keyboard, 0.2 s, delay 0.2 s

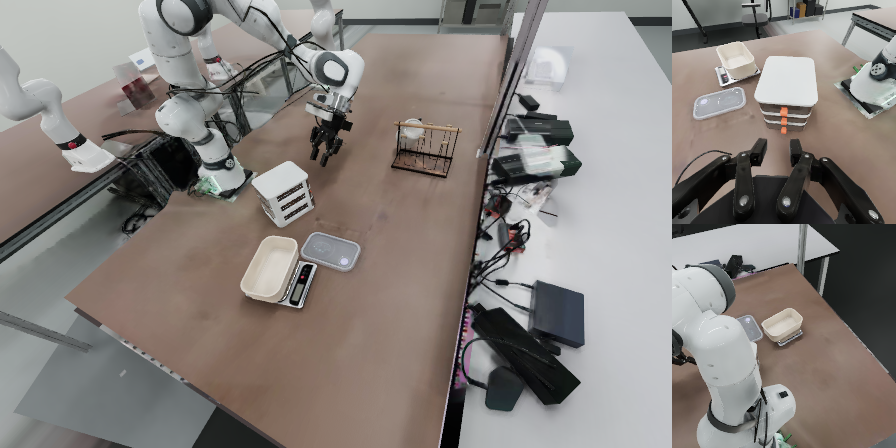R -131 602 832, -45 78 -42, -69 0 73, 37. Camera 744, -8 76 65, 99 10 0

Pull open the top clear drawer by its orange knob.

> a4 f4 s3 e1
